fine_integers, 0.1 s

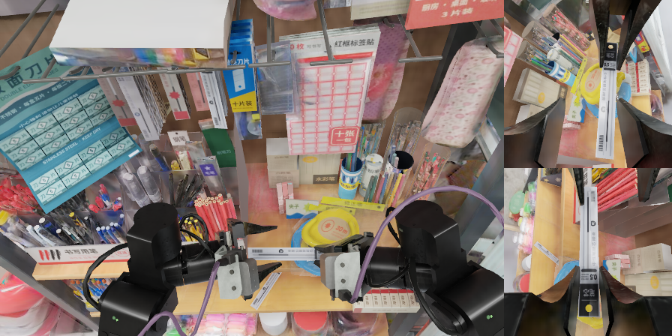R 160 -18 451, 22 91 -35, 80 4 59, 21. L 157 60 489, 29 -94 -18, -80 -14 -58, 56. Camera -128 10 1065, 61 13 -78, 8 -99 -10
16038,-1812,45065,-12288,-19713,-15218,2061,15704,5956,48891,12407,-17488,17002,5567

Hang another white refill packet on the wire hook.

16774,-1313,45556,-12235,-19701,-15353,1041,13941,5371,47291,11112,-18240,15916,5718
